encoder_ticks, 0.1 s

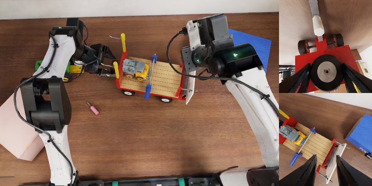R joints 16 89 91 -57 0 0, 385 -141 272, 55 17 -82, 27 -96 -1, 35. L joints -3 131 109 -67 42 -75, 442 116 110, -1 -67 -74, 95 -24 20, 55. Camera 23 28 898, 36 -2 -93, -4 -100 0
2235,3060,3080,1403,2049,2049,35,2012,3535,3293,1284,2527,1198,55

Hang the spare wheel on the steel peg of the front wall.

2235,3060,3080,1403,2049,2049,36,2005,3529,3288,1289,2521,1194,49
